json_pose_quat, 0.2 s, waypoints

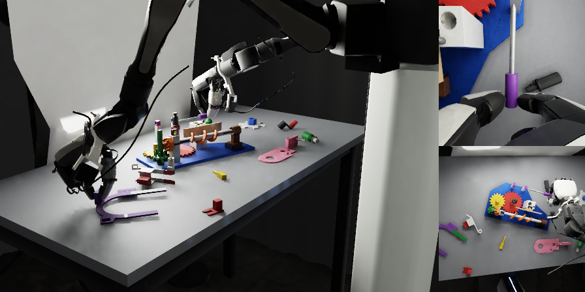R 556 -101 87, 2 17 -99, 98 -20 -2, 13, tips -13 -91 78, -13 -52 82, -23 -74 14, -41 -74 7, -58 -73 -5. L 394 433 25, -7 -27 -96, 89 41 -18, 10, tips 14 -89 75, 14 -53 75, 18 -72 14, 35 -73 4, 53 -71 -3. Camera -527 1046 492, 64 -71 -31, -74 -67 0
{"right": {"position": [0.556, -0.101, 0.087], "rotation": [0.060, -0.772, -0.629, -0.060], "gripper": 0.013, "thumb": [-0.013, -0.091, 0.078], "index": [-0.013, -0.052, 0.082], "middle": [-0.023, -0.074, 0.014], "ring": [-0.041, -0.074, 0.007], "little": [-0.058, -0.073, -0.005]}, "left": {"position": [0.394, 0.433, 0.025], "rotation": [0.045, 0.524, 0.840, -0.135], "gripper": 0.010, "thumb": [0.014, -0.089, 0.075], "index": [0.014, -0.053, 0.075], "middle": [0.018, -0.072, 0.014], "ring": [0.035, -0.073, 0.004], "little": [0.053, -0.071, -0.003]}}

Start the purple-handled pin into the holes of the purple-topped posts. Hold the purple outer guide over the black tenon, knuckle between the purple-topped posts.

{"right": {"position": [0.559, -0.100, 0.091], "rotation": [0.055, -0.772, -0.629, -0.066], "gripper": 0.000}, "left": {"position": [0.394, 0.433, 0.026], "rotation": [0.042, 0.526, 0.839, -0.132], "gripper": 0.000, "thumb": [0.014, -0.089, 0.076]}}
